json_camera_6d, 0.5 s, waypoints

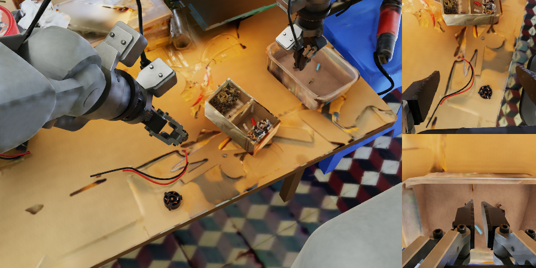R 231 -159 1014, 6 51 86, -60 -67 44, 12. L -56 -16 748, 32 19 93, 73 58 -37, 79. Camera 845, 0 -54 -84
{"right": {"position": [0.231, -0.159, 1.014], "rotation": [-0.800, 0.540, -0.260, -0.597, -0.672, 0.439], "gripper": 0.012}, "left": {"position": [-0.056, -0.016, 0.748], "rotation": [0.605, -0.795, -0.045, 0.728, 0.576, -0.372], "gripper": 0.079}}

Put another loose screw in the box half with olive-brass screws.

{"right": {"position": [0.234, -0.122, 1.066], "rotation": [-0.800, 0.541, -0.260, -0.597, -0.670, 0.441], "gripper": 0.012}, "left": {"position": [-0.057, -0.016, 0.748], "rotation": [0.604, -0.795, -0.045, 0.729, 0.575, -0.372], "gripper": 0.080}}
